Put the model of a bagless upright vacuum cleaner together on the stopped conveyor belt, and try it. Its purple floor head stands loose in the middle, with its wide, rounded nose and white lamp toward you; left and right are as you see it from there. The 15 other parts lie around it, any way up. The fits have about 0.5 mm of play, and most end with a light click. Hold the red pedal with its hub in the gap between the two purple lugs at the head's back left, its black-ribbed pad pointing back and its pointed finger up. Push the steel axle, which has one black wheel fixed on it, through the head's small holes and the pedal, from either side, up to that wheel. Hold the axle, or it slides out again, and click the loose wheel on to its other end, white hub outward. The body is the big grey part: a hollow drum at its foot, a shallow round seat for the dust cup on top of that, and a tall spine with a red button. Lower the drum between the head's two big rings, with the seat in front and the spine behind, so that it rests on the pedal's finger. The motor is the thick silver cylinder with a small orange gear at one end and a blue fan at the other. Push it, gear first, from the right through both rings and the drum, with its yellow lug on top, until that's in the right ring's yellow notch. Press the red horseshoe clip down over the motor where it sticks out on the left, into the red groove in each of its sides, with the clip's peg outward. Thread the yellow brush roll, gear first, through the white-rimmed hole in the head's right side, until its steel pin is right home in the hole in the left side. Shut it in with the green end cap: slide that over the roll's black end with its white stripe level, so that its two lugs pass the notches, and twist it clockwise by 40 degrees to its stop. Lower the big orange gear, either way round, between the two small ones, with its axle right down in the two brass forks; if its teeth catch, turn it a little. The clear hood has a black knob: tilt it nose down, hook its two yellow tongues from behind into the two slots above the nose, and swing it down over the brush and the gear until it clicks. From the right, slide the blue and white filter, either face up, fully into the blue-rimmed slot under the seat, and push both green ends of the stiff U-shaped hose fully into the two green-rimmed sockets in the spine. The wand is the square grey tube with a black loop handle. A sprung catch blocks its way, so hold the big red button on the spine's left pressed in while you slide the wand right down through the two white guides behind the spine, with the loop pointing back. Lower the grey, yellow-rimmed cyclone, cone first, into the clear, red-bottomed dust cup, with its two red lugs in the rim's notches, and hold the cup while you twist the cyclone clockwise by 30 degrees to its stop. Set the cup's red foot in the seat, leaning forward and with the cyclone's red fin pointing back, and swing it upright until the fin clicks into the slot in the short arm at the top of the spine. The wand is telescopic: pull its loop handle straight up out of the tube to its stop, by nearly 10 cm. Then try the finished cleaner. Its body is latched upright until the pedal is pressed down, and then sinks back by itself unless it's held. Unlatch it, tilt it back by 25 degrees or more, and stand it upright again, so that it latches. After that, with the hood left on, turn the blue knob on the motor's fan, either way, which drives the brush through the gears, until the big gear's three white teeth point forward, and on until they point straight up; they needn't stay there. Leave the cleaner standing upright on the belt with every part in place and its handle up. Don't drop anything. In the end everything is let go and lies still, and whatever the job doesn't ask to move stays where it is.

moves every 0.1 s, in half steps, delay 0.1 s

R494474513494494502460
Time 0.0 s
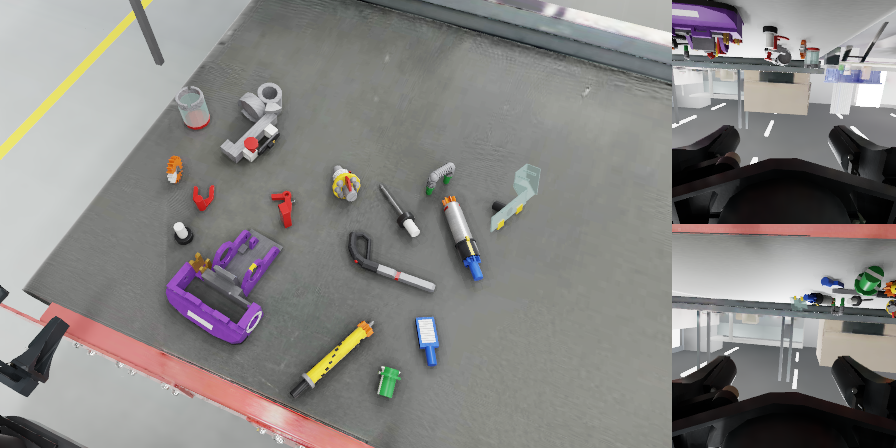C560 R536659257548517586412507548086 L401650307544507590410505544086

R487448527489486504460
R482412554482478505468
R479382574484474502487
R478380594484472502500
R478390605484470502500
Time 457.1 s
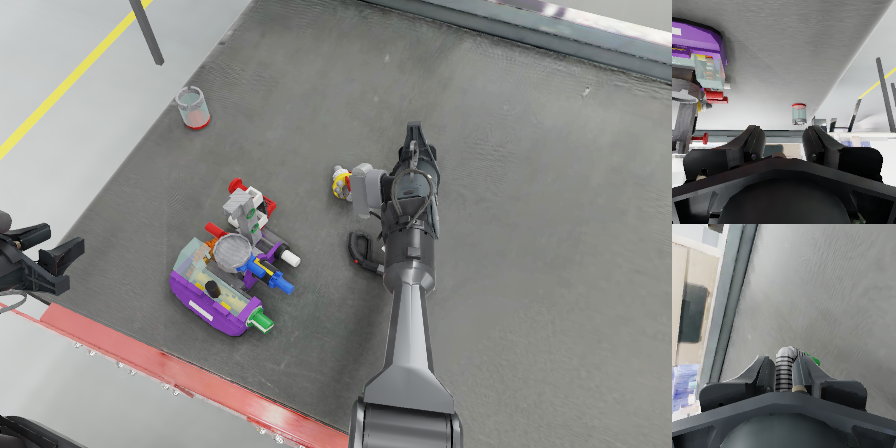C560 R535655372519554582508583444014 L406647331531558575407501538035

R430474452504516550490
R432480451501516549490
R434486450499518549490
R436494449498518550490
R438500449498518550490
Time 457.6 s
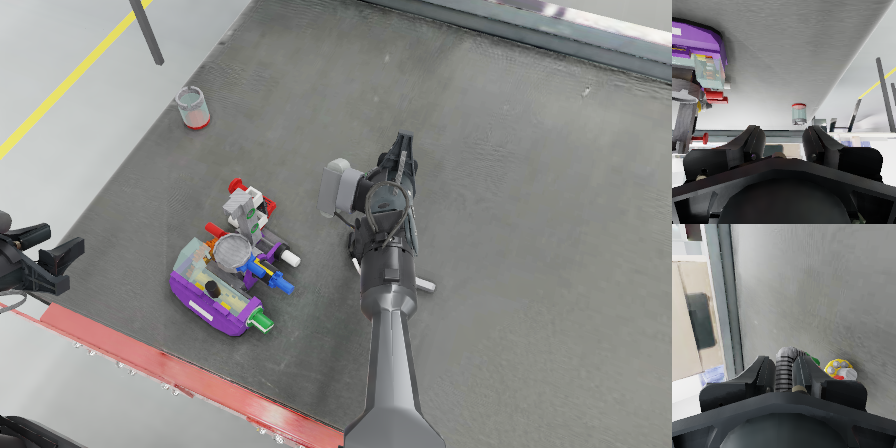C560 R522649361513556582476582448014 L406647331531558575407501538035

R440506450497518548490
R441510452495518549490
R442514456493520550490
R444518455491520550490
R445524457489520549490
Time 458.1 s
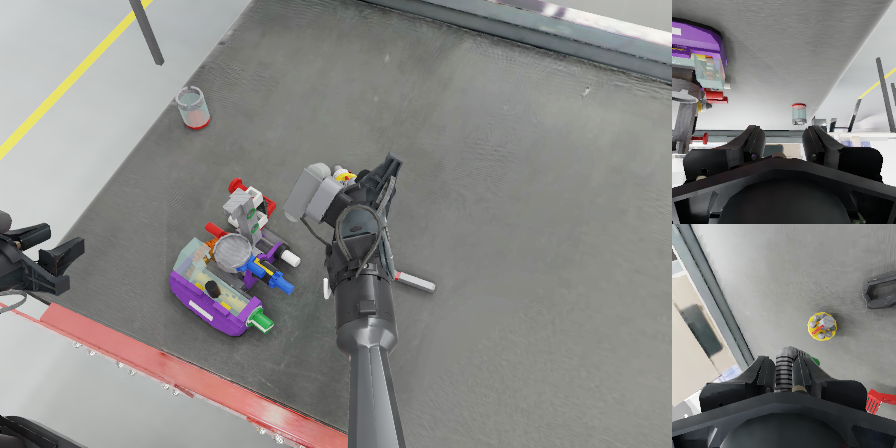C560 R510646351505559581446570453014 L406647331531558575407501538035

R445526457489520549490
R446530459488520547490
R448534460486522548490
R450536463485522546490
R452538465485522544490
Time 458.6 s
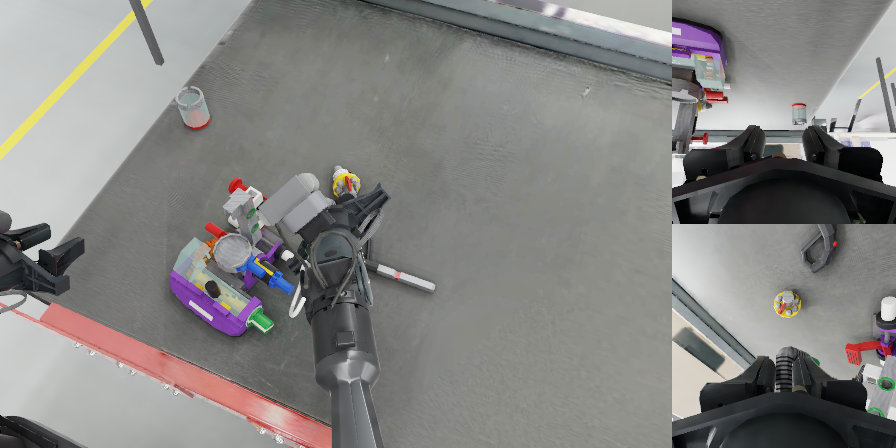C560 R501647343499562579424550460014 L406647331531558575407501538035

R454540468483520541490
R457540471483520539490
R460542473482520537490
R460542474483518534490
R464544477482518532490
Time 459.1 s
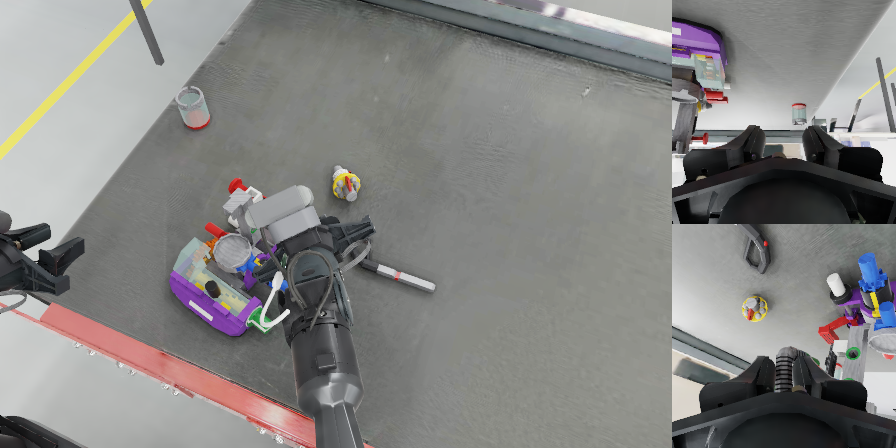C560 R492649335493566575408524470015 L406647331531558575407501538035

R464544479482518531490
R466544483481516529490
R468546484483516528490
R473548495484512521490
R477550502485510516490
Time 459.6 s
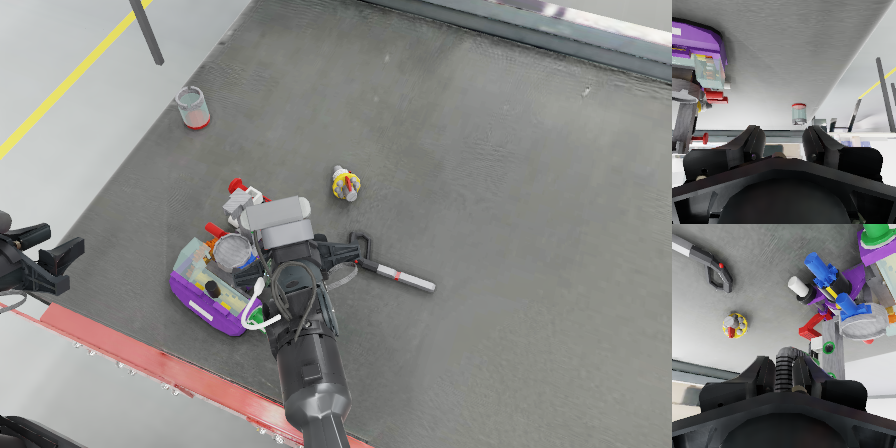C560 R486652331489568572402505480015 L406647331531558575407501538035

R482548509487508511490
R485546510489504506490
R488544513491502504490
R490542519492500501490
R491544521494500500490
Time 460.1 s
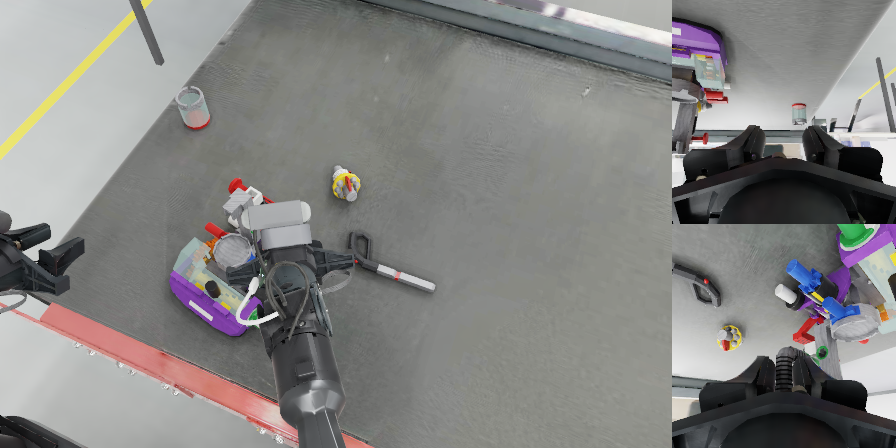C560 R485655332488570571401499484015 L406647331531558575407501538035

R490542523
R491534521
R493530515
R494526513
R494524513
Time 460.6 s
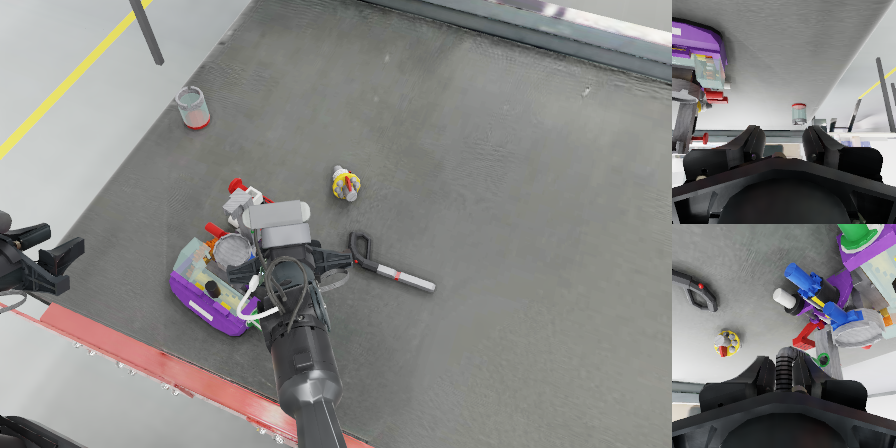C560 R484657333488570570401499484015 L406647331531558575407501538035

R494524513
R493524511
R497520508
R498512505
R497504503
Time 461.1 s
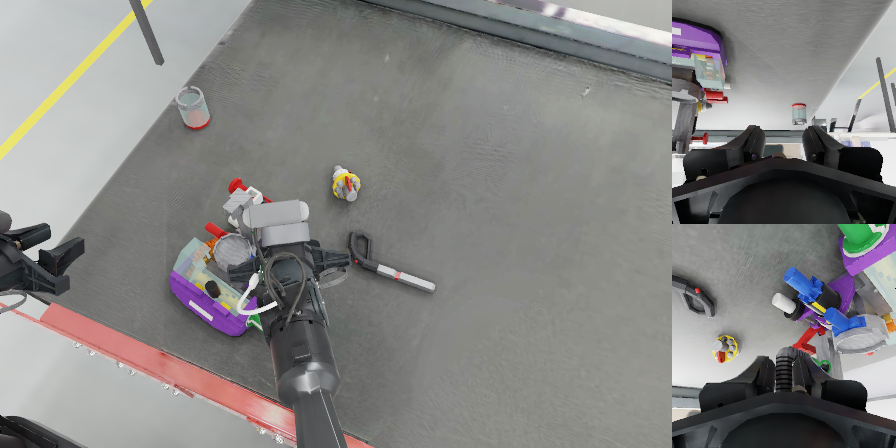C560 R484660334488572569401499484015 L406647331531558575407501538035

hold
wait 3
R495498504502498499490
R492498507504498499490
R491498505
R495500504
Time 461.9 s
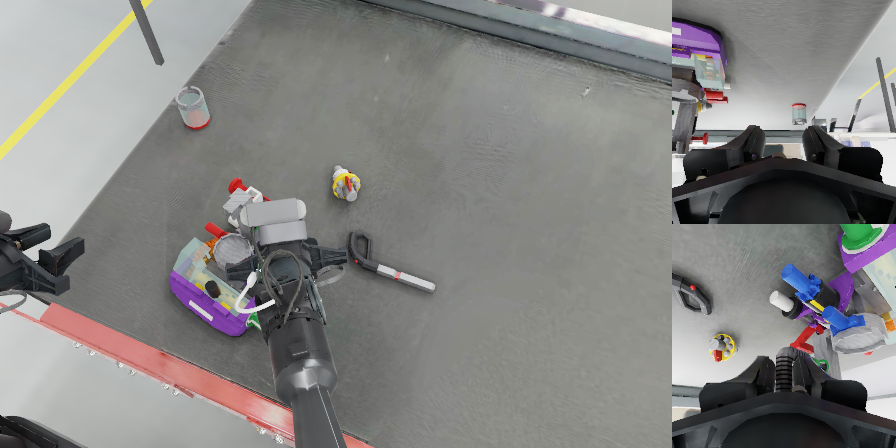C560 R483660335488571569401499483015 L406647331531558575407501538035

hold
hold
hold
hold
hold
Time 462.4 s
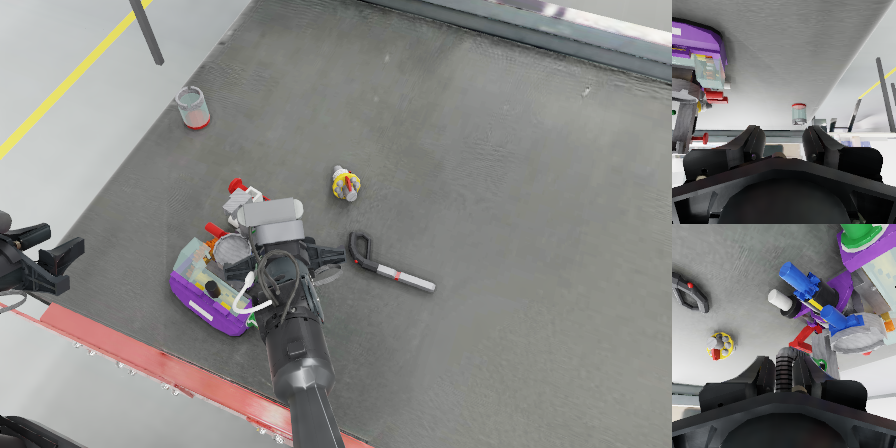C560 R482660335488571570402500483015 L406647331531558575407501538035

R495498504
R492498507503500501490
R492498507
R493500505
R493500505
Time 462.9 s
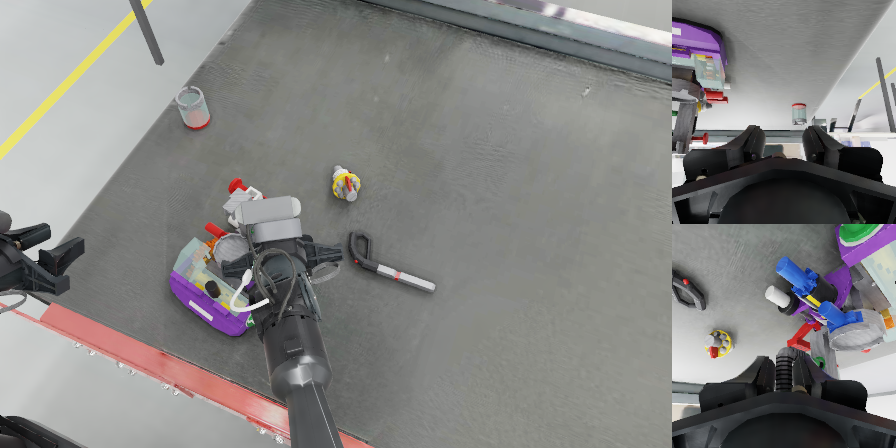C560 R481660337487570570401499483015 L406647331531558575407501538035

R489498506
R488498507
R489498506
R489498506
R490498508
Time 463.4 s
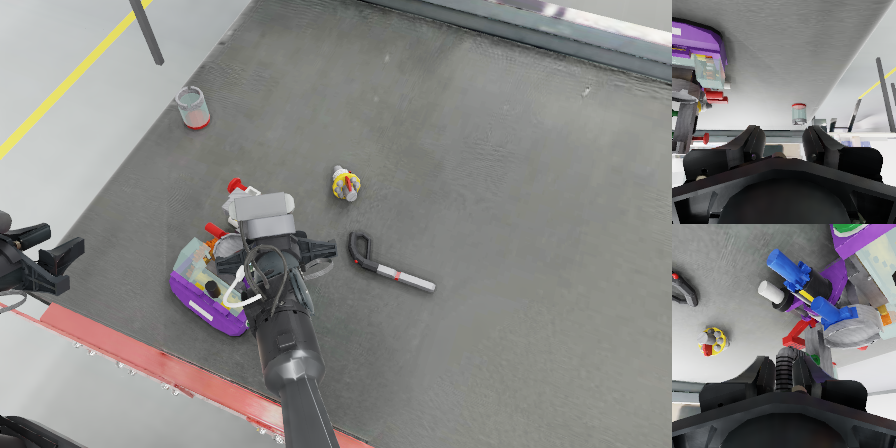C560 R479660338487569571402499483015 L406647331531558575407501538035

R489496506
R491496505
R489496506
R488496507
R500500500
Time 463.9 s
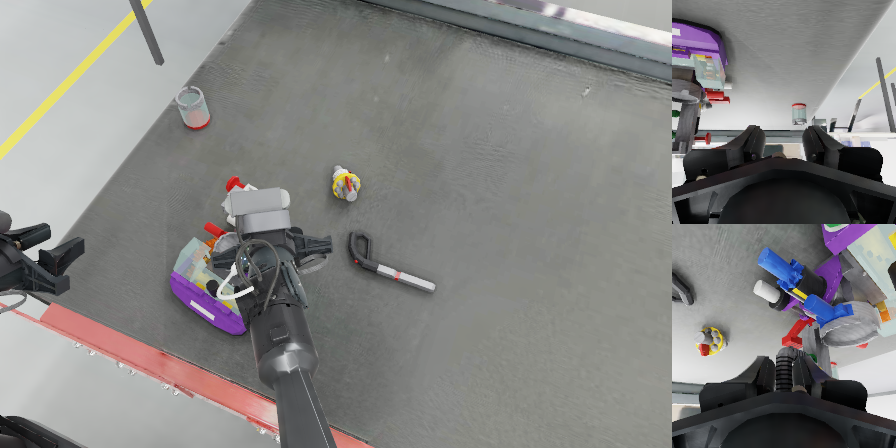C560 R478660340488570570401499484015 L406647331531558575407501538035

R500500500500500500490
hold
hold
R500498504502492499490
R499494509501486497490
R493494509501486497490
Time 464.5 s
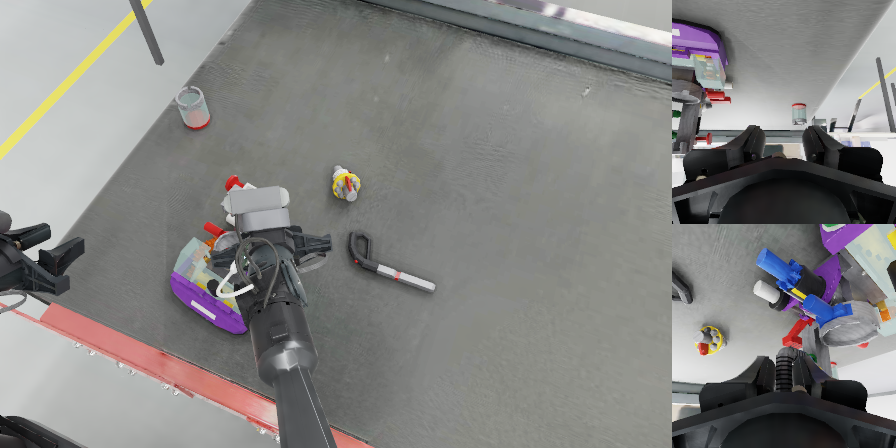C560 R478660340487570570402500481015 L406647331531558575407501538035

R486496509502490499490
R488496507
R485496506
R485498506
R482502505
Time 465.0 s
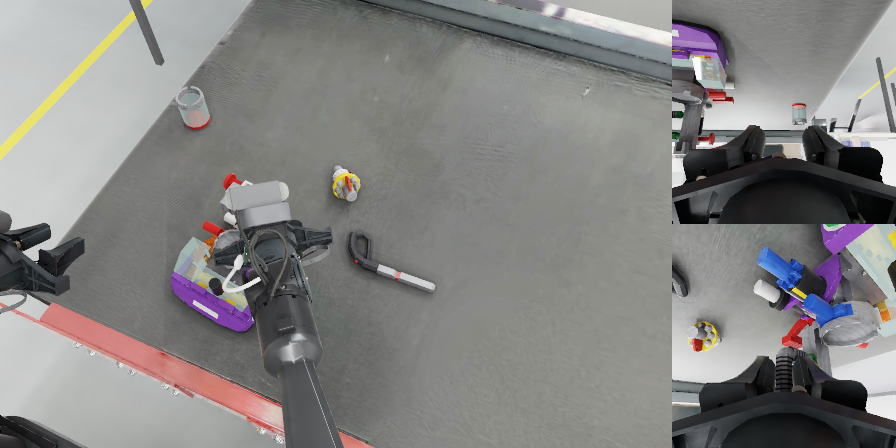C560 R477660342485570570402500479015 L406647331531558575407501538035

R484502504
R485500501
R500500500500500500490
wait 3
R499500503500494500490
R500500506500490500490
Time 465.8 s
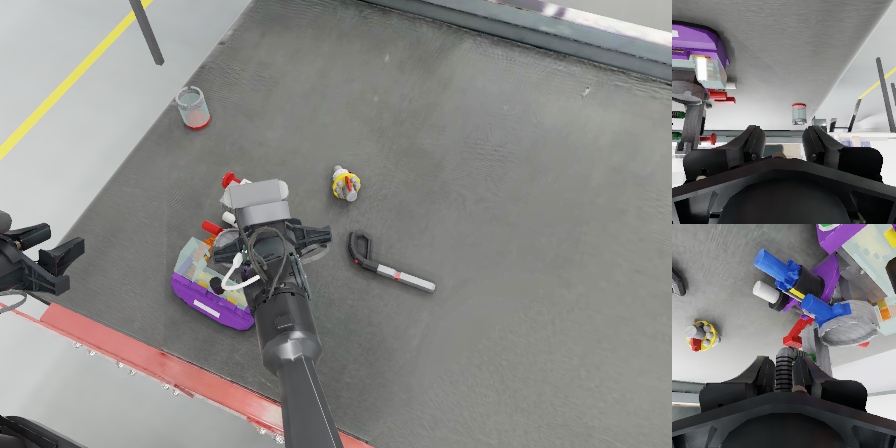C560 R477660342484570570402500479015 L406647331531558575407501538035

R500498511502484499490
R498498511502484499490
R496498506502488499490
R495498498501494502490
R493498494
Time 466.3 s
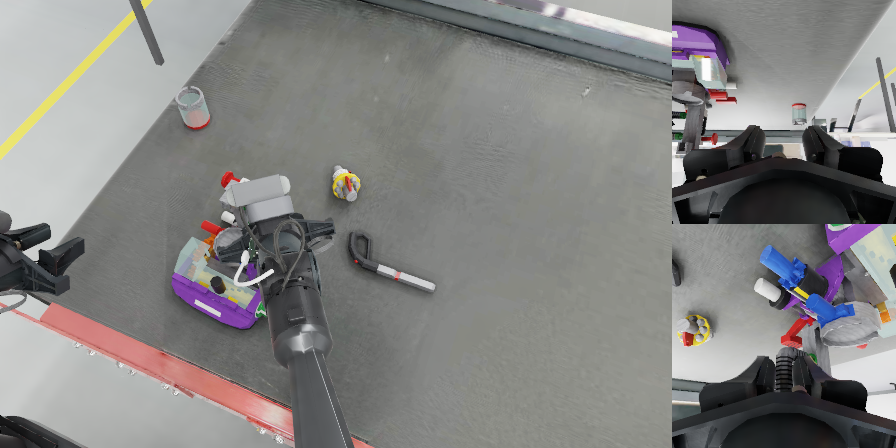C560 R477660344479570569404500471015 L406647331531558575407501538035

R493498492
R493500492
R493500492
R494502496
R495504498
R496502500
R499498503
R497496499
